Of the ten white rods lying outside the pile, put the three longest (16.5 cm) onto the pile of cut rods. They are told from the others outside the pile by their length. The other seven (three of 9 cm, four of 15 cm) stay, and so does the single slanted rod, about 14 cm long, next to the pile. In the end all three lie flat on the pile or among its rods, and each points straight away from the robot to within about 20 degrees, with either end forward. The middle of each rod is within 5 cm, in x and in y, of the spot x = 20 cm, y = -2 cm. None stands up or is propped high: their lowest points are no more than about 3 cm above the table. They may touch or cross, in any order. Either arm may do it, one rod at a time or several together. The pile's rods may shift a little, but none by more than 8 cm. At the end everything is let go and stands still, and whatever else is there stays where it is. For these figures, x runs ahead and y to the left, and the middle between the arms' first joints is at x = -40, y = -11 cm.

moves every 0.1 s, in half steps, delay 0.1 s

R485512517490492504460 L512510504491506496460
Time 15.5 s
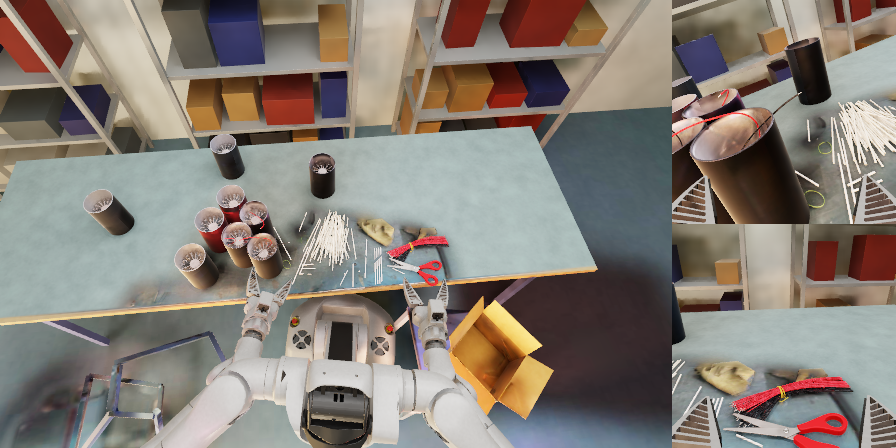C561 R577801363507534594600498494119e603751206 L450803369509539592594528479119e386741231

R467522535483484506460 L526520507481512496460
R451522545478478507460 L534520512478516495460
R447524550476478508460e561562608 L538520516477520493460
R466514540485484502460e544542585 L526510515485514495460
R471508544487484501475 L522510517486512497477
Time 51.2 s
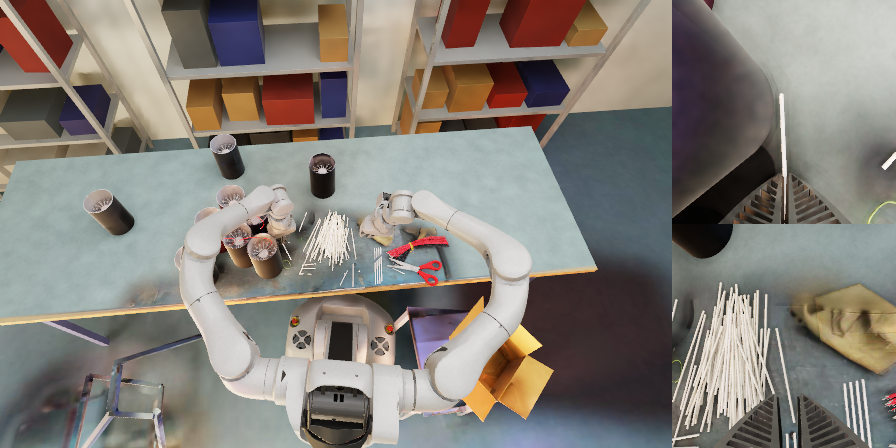C561 R529812410477594524597525492015e607718332 L449842418490599506590506544002e421710352

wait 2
L505488504
L509476506503500501500
L521454522509506499500
L532438536515512498500
L521456529512510500500
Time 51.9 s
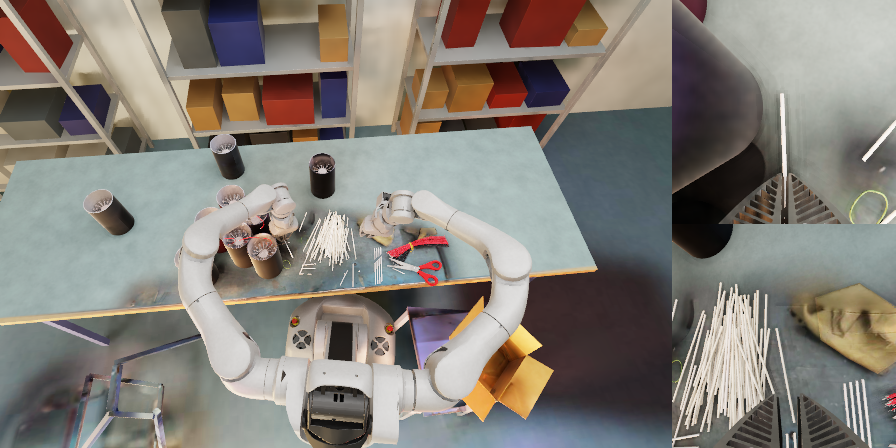C561 R529812410477594524597525492015e607718332 L453837420492599509591504541002e420708351

L507478515506504498500
L497494507
L497496507
L497496507
L499496506
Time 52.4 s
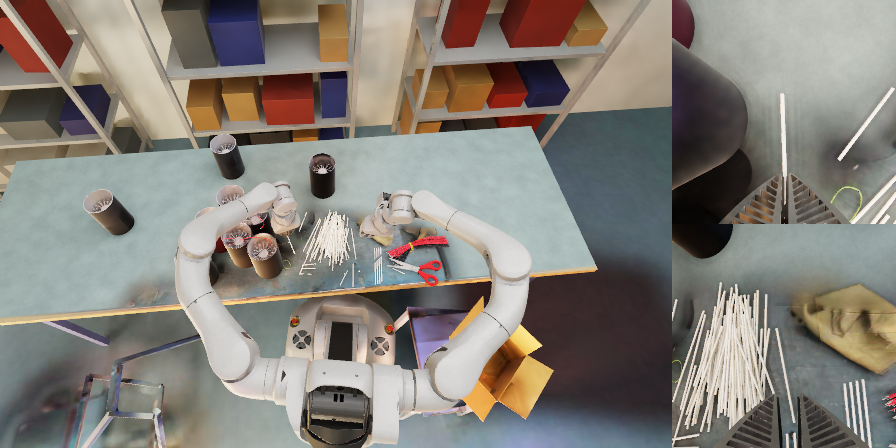C561 R529812410477594524597525492015e607718332 L455833422493599513592502538002e420705351

L499496506
L496496505
L496496505
L497496507
L497496507
L499496506
L499496506
L528494506502510499500
L557494509501520497500
L550494509501516497500
L551498506499518498500
L564498507501522497500
L574498505501524497500
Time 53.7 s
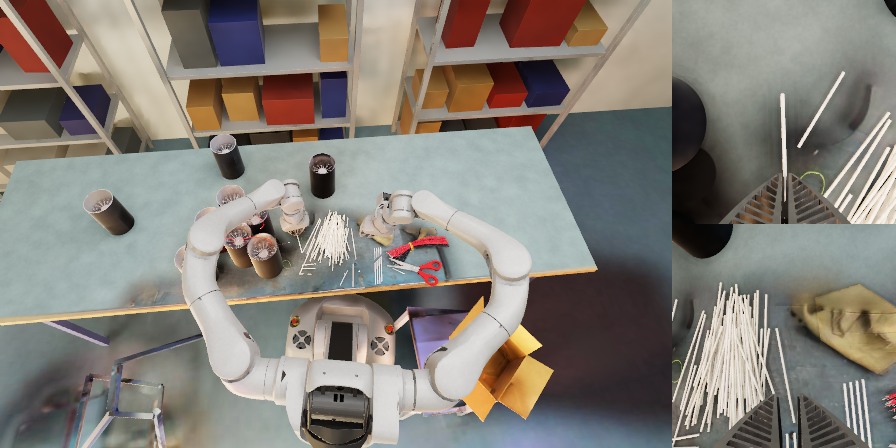C561 R529812410477594524597525492015e607718332 L466832423497599513597499525002e426705353

L573500504501524497500e553496514
L571500505500524496500e554498511
L564494507501522497500
L545496507502516499500
L533508503501514497500
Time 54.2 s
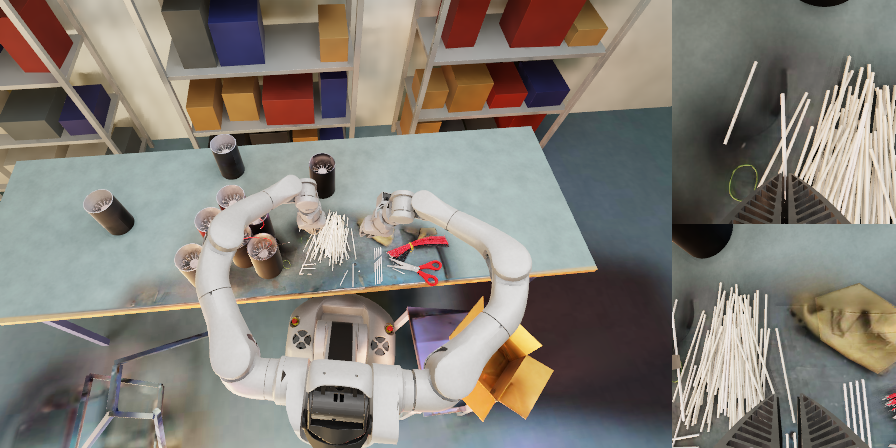C561 R529812410477594524597525492015e607718332 L483832424503599513600496507002e437706356

L528514504501512497500
L524516501500510500500
L522512501500508500500
L520510502500508500500
L515508502500506500500
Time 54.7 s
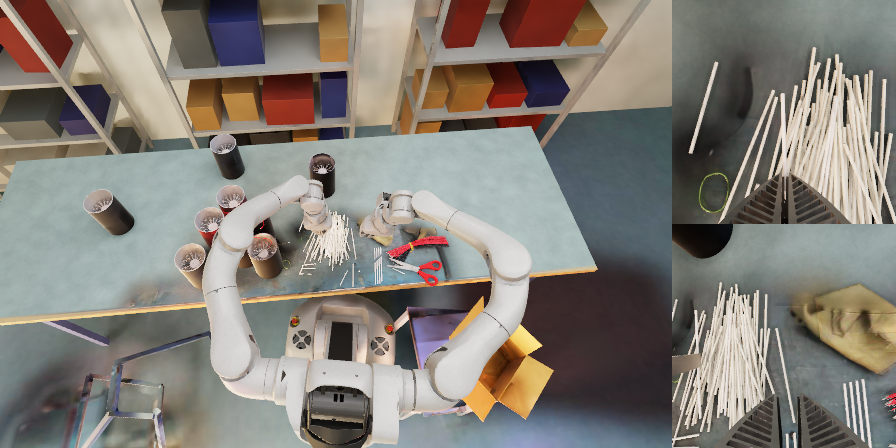C561 R529812410477594524597525492015e607718332 L490835424506599512600495498002e442709357

L513506501502504499500
L509504504502504499500
L509504504499504498500
L509504504500504500500
L508504502500504500500
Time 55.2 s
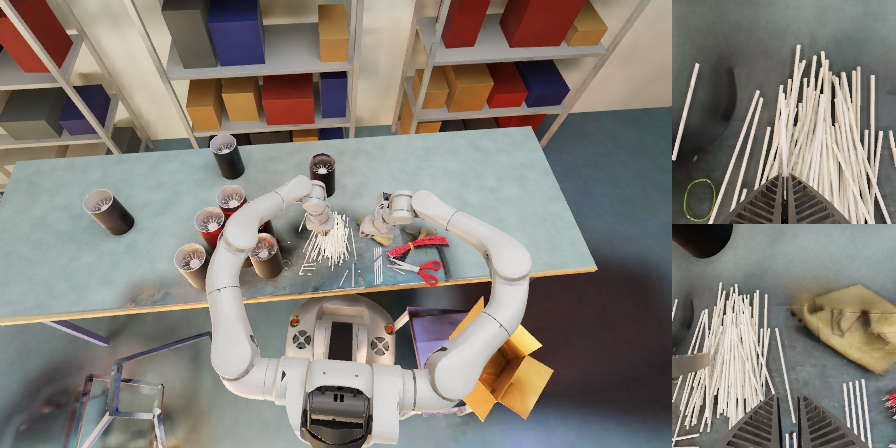C561 R529812410477594524597525492015e607718332 L492837424507599512600494494001e444710357

L507502503
hold
hold
hold
hold
hold
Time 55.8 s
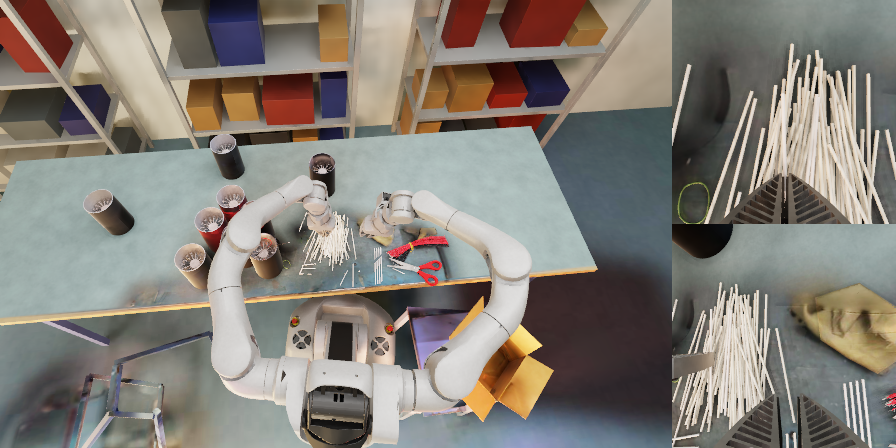C561 R529812410477594524597525492015e607718332 L493837424507599512600493493001e446711357

hold
hold
L500498500502500499515
L500500500502500499515
L498498504500500500510
L496496505
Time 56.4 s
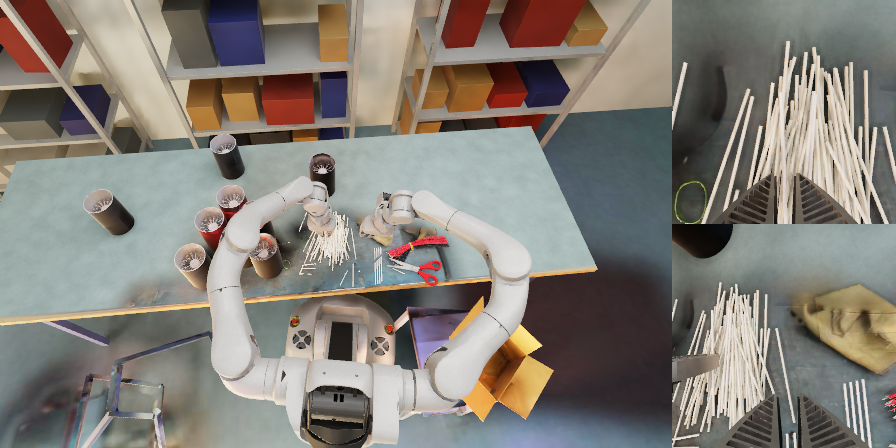C561 R529812410477594524597525492015e607718332 L493838424508599512599493492014e445711357

hold
hold
hold
L501464490
L500430481
L497406469
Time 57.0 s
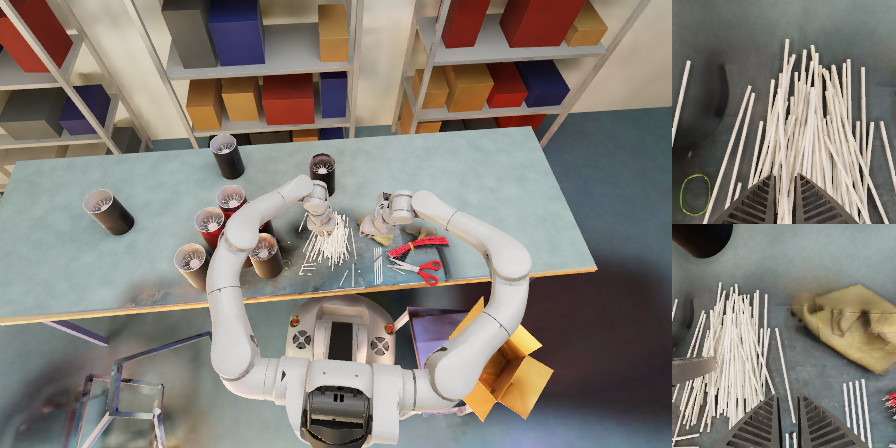C561 R529812410477594524597525492015e607718332 L493834422507599511599494491015e444708357

L492402453
L492436472
L492474498
L495496503
hold
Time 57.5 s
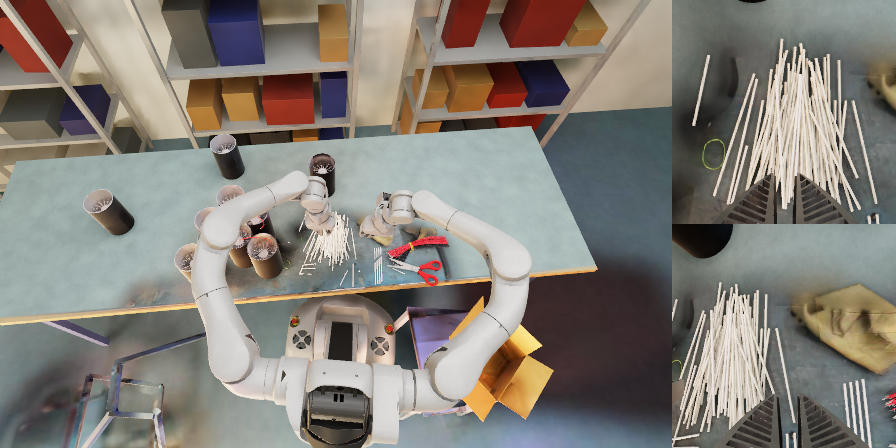C561 R529812410477594524597525492015e607718332 L493819415508599512599493491015e435698353

hold
hold
hold
hold
hold
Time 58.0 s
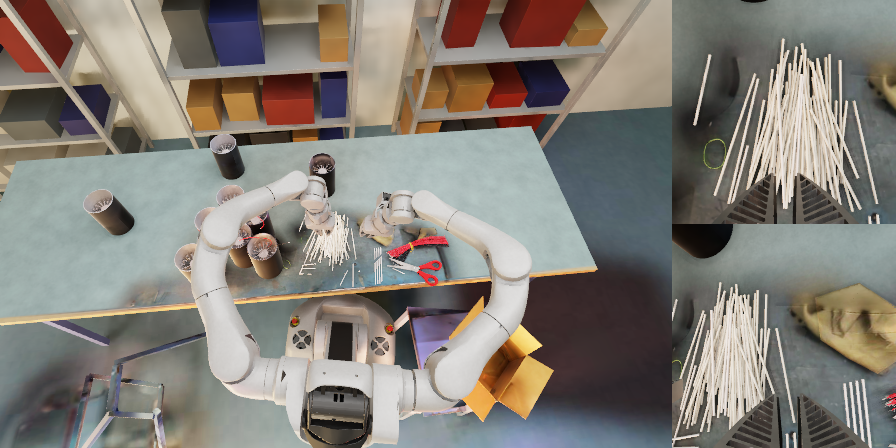C561 R529812410477594524597525492015e607718332 L493819415508599512599493492015e435698353

hold
hold
hold
hold
hold
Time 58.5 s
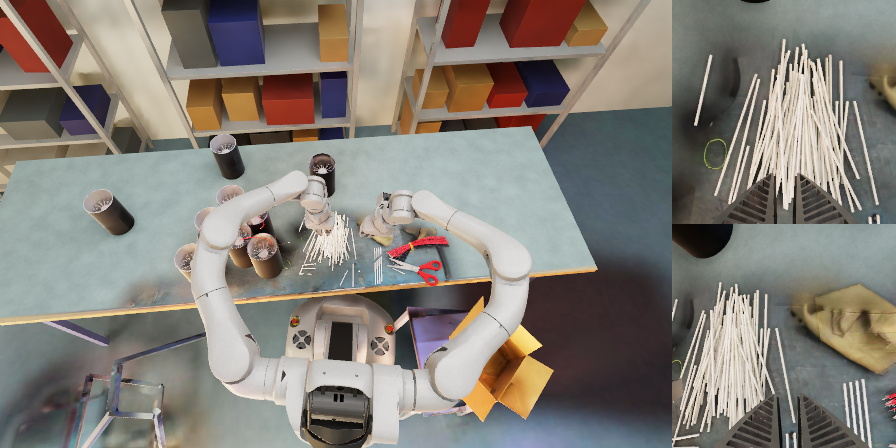C561 R529812410477594524597525492015e607718332 L493819415508599512599493492015e434697353

hold
hold
hold
hold
hold
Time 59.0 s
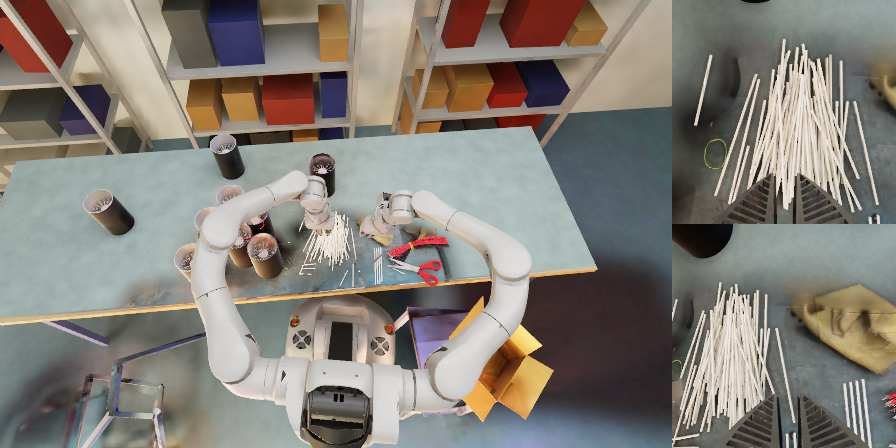C561 R529812410477594524597525492015e607718332 L493819415508599512599493492015e434697353

done
